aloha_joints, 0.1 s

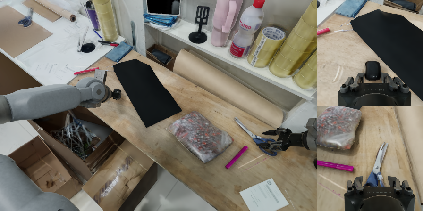R joints -125 -36 57 81 73 -1 -48, 532 -297 27, 23 58 -78, 93 -37 0, 64. L joints 114 29 -51 -102 -133 19 -29, 578 395 28, 57 6 -82, 10 -100 -1, 41. Camera 69 28 820, 53 15 -83, 28 -96 0
[1.988, 0.501, -0.891, -1.777, -2.321, 0.329, -0.510, 0.40, -2.181, -0.620, 0.987, 1.421, 1.267, -0.009, -0.834, 0.63]

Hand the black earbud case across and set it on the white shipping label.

[1.909, 0.502, -0.895, -1.808, -2.313, 0.409, -0.505, 0.00, -2.096, -0.622, 0.992, 1.473, 1.262, -0.063, -0.849, 0.63]
